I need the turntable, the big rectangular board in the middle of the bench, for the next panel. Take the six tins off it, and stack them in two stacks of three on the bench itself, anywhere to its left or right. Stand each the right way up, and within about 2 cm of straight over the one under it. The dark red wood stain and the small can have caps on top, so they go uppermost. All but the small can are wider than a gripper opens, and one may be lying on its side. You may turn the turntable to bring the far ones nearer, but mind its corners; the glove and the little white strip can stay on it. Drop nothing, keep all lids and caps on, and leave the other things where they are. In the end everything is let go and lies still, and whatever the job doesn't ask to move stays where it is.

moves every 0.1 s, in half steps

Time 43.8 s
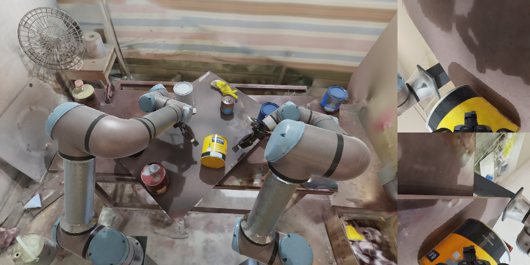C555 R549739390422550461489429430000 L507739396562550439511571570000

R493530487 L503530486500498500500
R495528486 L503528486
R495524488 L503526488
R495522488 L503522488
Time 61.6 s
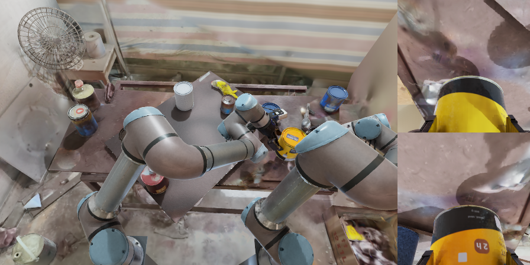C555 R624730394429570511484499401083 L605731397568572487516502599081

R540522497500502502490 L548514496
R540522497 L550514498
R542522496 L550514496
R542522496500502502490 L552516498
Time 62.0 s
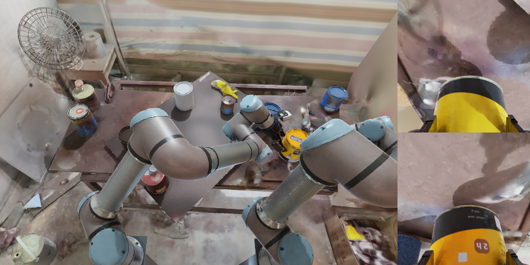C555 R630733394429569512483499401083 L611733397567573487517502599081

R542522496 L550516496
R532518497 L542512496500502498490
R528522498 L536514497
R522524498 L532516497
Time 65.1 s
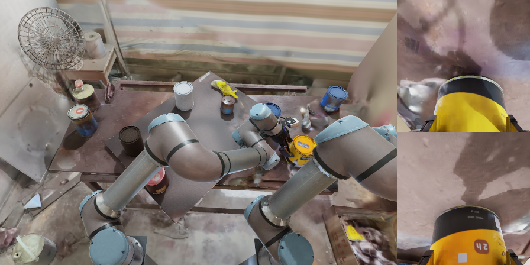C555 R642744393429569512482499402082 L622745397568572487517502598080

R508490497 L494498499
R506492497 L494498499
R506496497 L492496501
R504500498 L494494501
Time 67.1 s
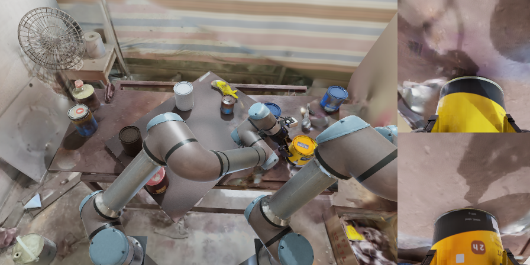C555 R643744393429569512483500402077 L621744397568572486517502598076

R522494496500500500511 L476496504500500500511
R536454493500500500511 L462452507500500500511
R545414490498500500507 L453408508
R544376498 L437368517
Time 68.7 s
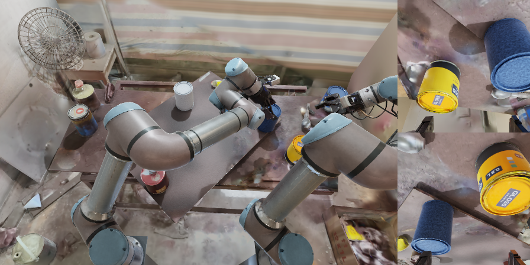C555 R635703416429570506491500400087 L593702421569572493509501600087

R458486554 L468484545
R464492547500496500500 L471492539500496500500
R468496545 L473498536
R470498543502496500500 L475504536500496500500
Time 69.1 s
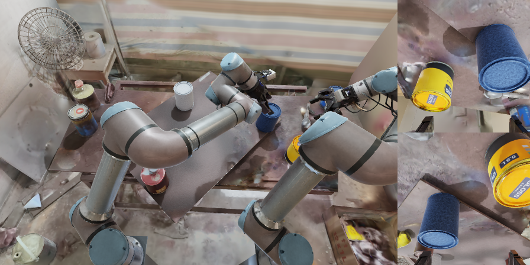C555 R630702422429570505493500400087 L589700425570571495507501600087

R470498543 L475506534
R471504541502496498500 L475510534500496500500
R471508541 L477514534
R471512541500496498500 L477518532500496500500
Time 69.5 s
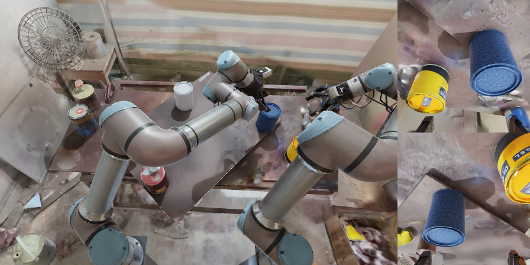C555 R627702427429570504495500400087 L586700429570571496505501600087

R473514538 L479520532
R475516536 L480522530500496500500
R477514532500496500500 L482520528
R478514530 L484520525
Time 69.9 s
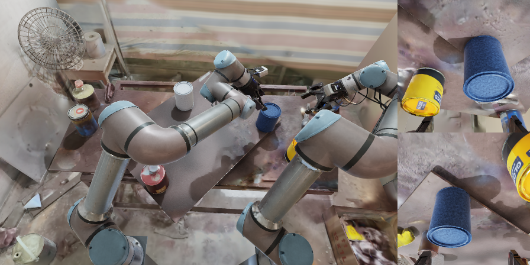C555 R624704430429571503496500400087 L584702432570571497504501600087

R480512528 L484518523500496500500
R482512526 L486516521
R484510523 L488516519
R486510521 L487516517
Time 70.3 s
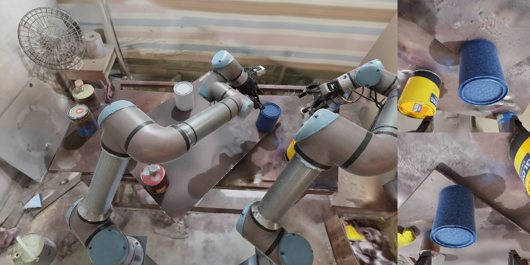C555 R622705433429571502497500400087 L582703435570571498503500600087

R488508519500498500500 L489516517
R491506515 L493514513
R491506513 L493512511
R493504513 L495510510500498500500
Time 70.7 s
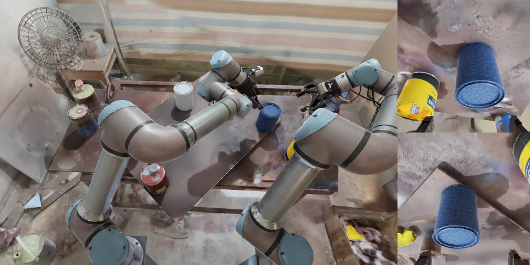C555 R621706435429571502498500400087 L581704436570571498502501600087

R491504513 L495510510
R493504513 L495510510
R493504513 L495512510
R493504511 L495512508
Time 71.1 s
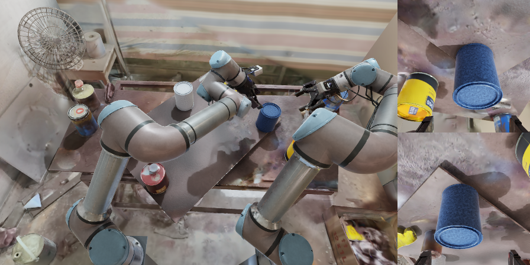C555 R620707436429571502498500400087 L580705437570571498502500600087

R493504511 L495512508
R493504511500498500500 L495510508
R495504508 L497510508
R495504508 L497510506
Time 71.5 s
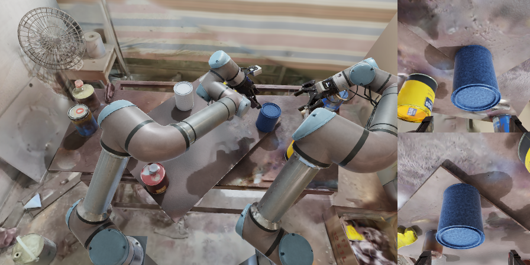C555 R619707437429571501498500400087 L579705438570571499502500600087

R495504508 L497510506
R495504508 L497510506500498500500
R495504508 L497510506
R495502508 L497510508
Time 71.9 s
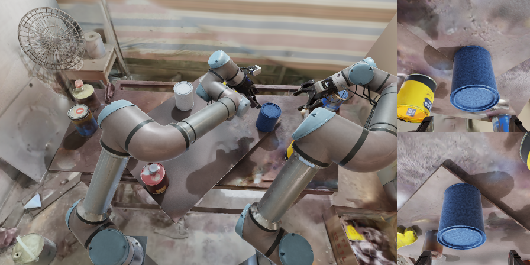C555 R619708438429571501499500400087 L579706439570571499501500600087

R495502508 L497510508
R495502508 L497510508
R495502506 L497510506
R497502506 L498508504
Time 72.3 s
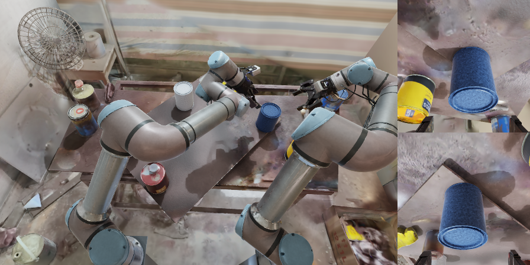C555 R618708439429571501499500400087 L578706439570571499501500600087

R498502504 L498508504
L500506502
L500504502
hold
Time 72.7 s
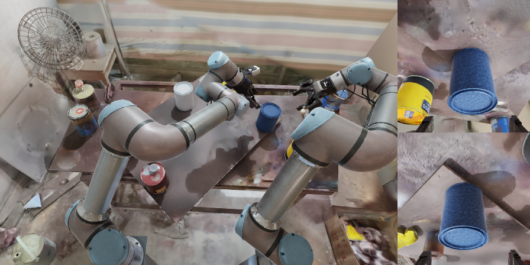C555 R618708439429571501499500400087 L578707440570571499501500600087

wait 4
R494510501 L504510500
R488520501 L510520501
R482530502 L516532503
R478538502 L520540502
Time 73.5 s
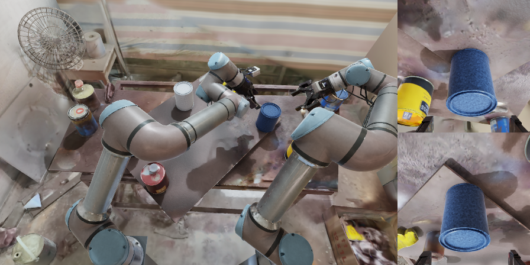C555 R617710440429571501499500400087 L579709440570571499501500600087

R476540502 L522544502
R476542502 L522544502
R476542502 L522544502
R476542502 L522546502
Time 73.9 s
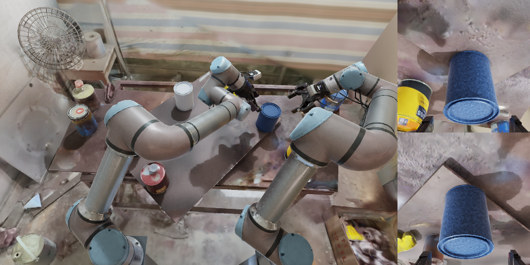C555 R614715440429571501499500400087 L582714441570571499501500600087

R480534502 L518536500
R480534502 L518536500
R480536502 L520538500
R478538502 L520540502
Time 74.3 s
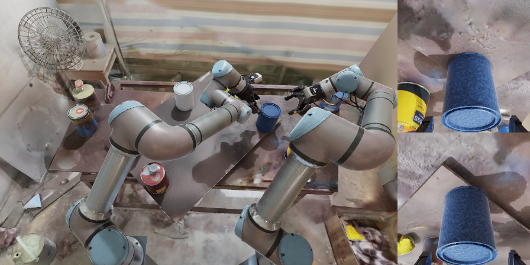C555 R612719440429571501499500400087 L583718441570571499501500600087

R478540502 L522542502
R478538502 L520540502
R478536502 L520538500
R480534502 L518534500
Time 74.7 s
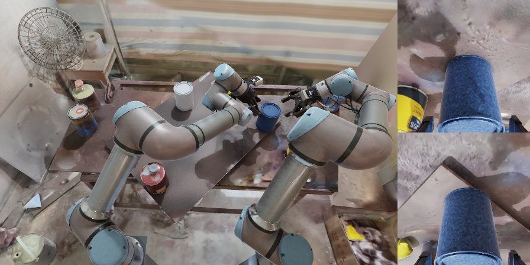C555 R609723441429571501499500400087 L586723441570571499501500600087

R482532502 L516532501
R484530501 L514528501
R486526501 L514526501
R488524501 L512524501
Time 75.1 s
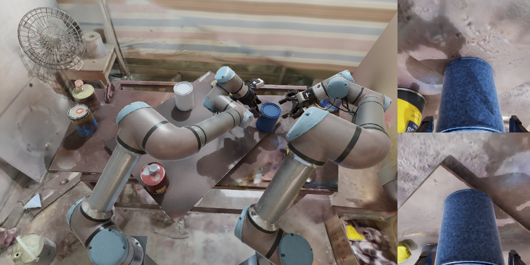C555 R608727441429571501499500400087 L587727441570571499501500600087

R488520501 L512520499
R490518501 L510518499
R490518499 L510516499
R492516499 L508516499
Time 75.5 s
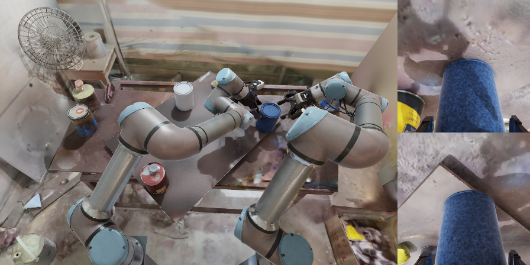C555 R606729442429571501499500400087 L589729442570571499501500600087

R492514499 L508514499
R492514499 L508514499
R494512499 L506512499
R494512499 L506510499
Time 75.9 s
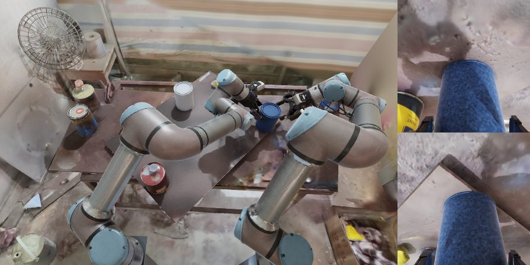C555 R605730442429571501499500400087 L589731442570571499501500600087

R494510501 L506510499
R494510501 L506508499
R496510500 L506508499
R496508498 L506508499
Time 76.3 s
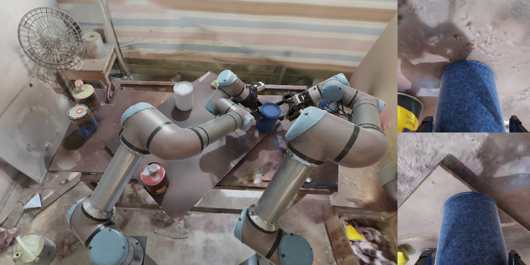C555 R605731442429571501499500400087 L590732442570571499501500600087

R496508498 L504508500
R496508498 L504508500
R494508499 L504508500
R494510499 L506508499
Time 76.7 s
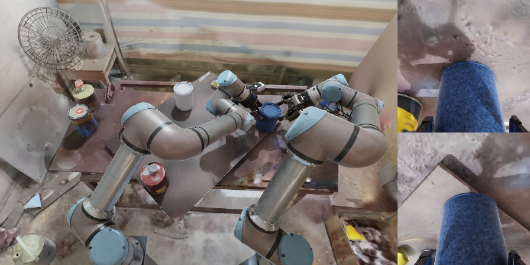C555 R604732442429571501499500400087 L590733442570571499501500600087

R494510499 L506510497
R496508498 L506508497
R496506498 L504506498
R498504498 L502504498
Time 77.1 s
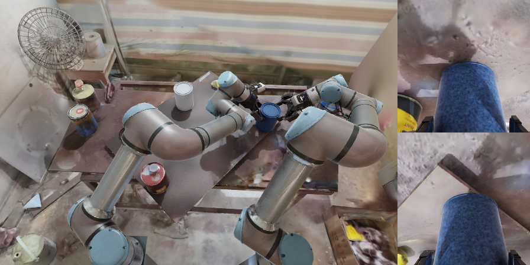C555 R604733442429571501499500400087 L591733442570571499501500600087

R498504498 L502504498
hold
hold
hold
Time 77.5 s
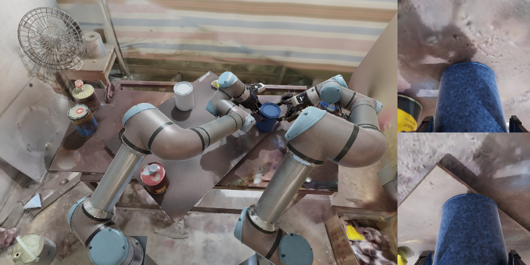C555 R604734442429571501499500400087 L591734442570571499501500600087

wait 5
R500500500500498498495 L500498502500500500495
R500500500500498498495 L500498502500500500495
R500500500500498498489 L502498502500500500489
R498498502500500500489 L502498502500500500489
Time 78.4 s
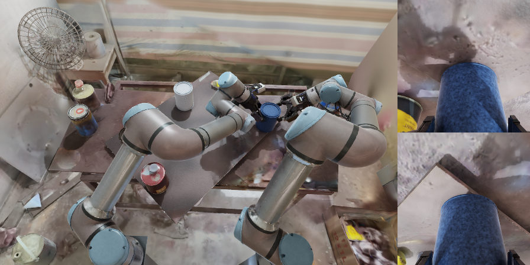C555 R604734442430571500499500400085 L591734442570571499501500600085

R498498502502500500491 L502498500500500498491
R498498502502500500492 L502498500500500498491
R498498502502500500492 L502498498500500498491
R498498500500500500492
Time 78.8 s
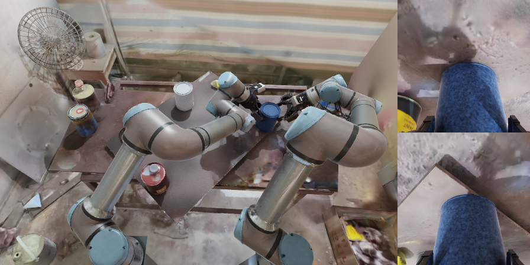C555 R604734442430571501499500400084 L591734442570571499501500600085

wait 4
R496492500 L502490498
R496484500 L502482498
R498468498 L504466496
R498452498 L506450496
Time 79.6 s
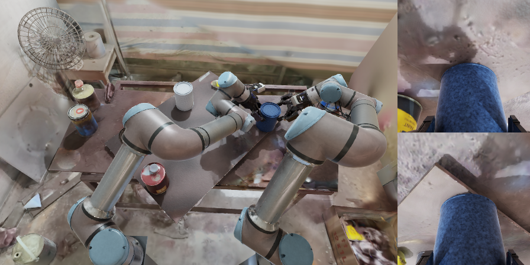C555 R604733442430571500499499400084 L591734442570571499500501600085

R511436483 L516432481
R521426468 L527422466
R538416447 L543412444
R550410427 L556406427
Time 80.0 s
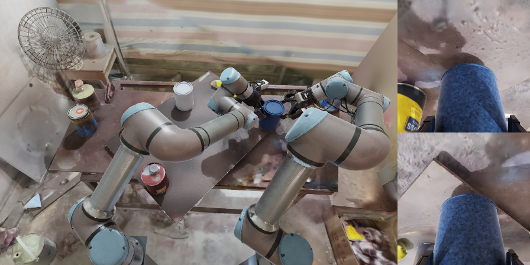C555 R606725438430571500499500400084 L594725439570571499500501600085

R562402408 L570398406
R573396393 L581392391
R580392383 L586388380
R562414406 L568410406
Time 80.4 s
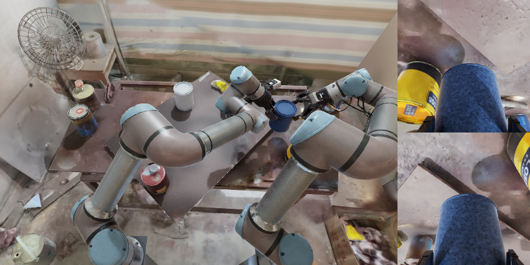C555 R615713427430571500499500400084 L602714427570571499500501600085

R564414402 L570410402
R560416407 L568412406
R564412402 L572408402
R562414406 L570410406
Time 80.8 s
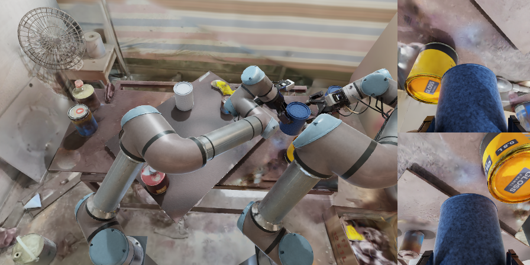C555 R623703416430571500499500400084 L611704416570571499501501600085

R559418411 L567414410
R550428423 L558424423
R540438432 L548434432
R530452447 L538446447
